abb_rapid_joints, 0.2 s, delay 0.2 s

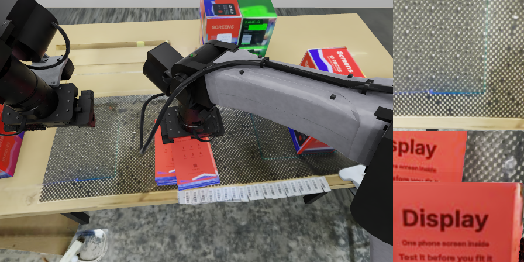R joints 45 123 104 -60 7 36, 340 2 89, 21 5 -98, 14 -99 -2, 82. L joints -15 89 80 -67 -5 -19, 316 239 178, 25 2 -97, 6 -100 0, 93. Camera 52 5 555, 54 -3 -84, -3 -100 2
T_ROB_R: MoveAbsJ [44.9,123.3,104.2,-59.8,6.8,35.6], vmax, fine, tool0;
T_ROB_R: g_MoveTo 82.0;
T_ROB_L: MoveAbsJ [-15.2,89.0,79.6,-66.8,-4.7,-18.7], vmax, fine, tool0;
T_ROB_L: g_MoveTo 93.1;

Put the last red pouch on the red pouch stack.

T_ROB_R: MoveAbsJ [45.4,123.4,105.0,-60.2,9.3,36.6], vmax, fine, tool0;
T_ROB_R: g_MoveTo 76.3;
T_ROB_L: g_MoveTo 94.0;
